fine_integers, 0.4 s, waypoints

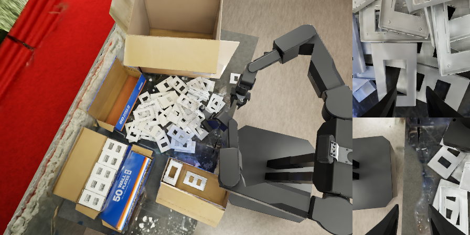R 345 -225 134, 5 57 -82, 100 -10 -1, 36. L 480 -103 65, 38 5 -92, -50 -83 -26, 38. Camera 554 203 1263, 7 -25 -97, -97 -25 -1
34484,-22526,13443,-19747,-17853,-6100,3635,47998,-10257,6473,-28024,8430,-5367,3803

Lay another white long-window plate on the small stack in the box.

34497,-22520,13431,-19747,-17850,-6100,3545,48719,-9671,2858,-27893,8507,-5774,3916
